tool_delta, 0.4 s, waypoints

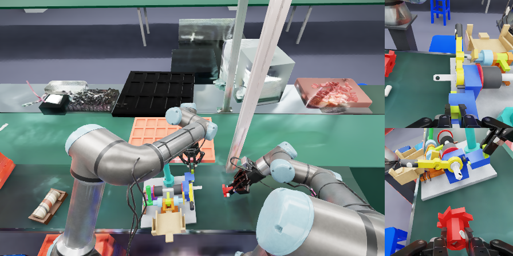R 178 882 434, -65 74 -17, 8 29 95, 27. L -2 875 534, 6 73 -68, -100 0 -9, 14. Camera 974, 0 73 68, 100 0 0

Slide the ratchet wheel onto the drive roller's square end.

R529507513500514486473 L500500500500500500486
